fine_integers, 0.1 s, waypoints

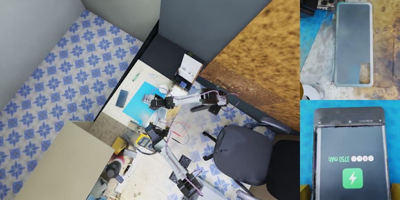R 470 -18 15, 56 9 -82, 15 -99 0, 70. L 321 114 100, 16 -54 -83, -95 -30 1, 93. Camera 389 137 1120, 9 -14 -99, -84 -54 0
47008,-1753,1469,-29457,-2214,-9237,7046,32124,11425,10007,21813,-15998,6557,9300

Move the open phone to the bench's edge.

47007,-1828,4488,-29566,-2140,-9049,5542,32176,11366,9977,21801,-16016,6586,9300
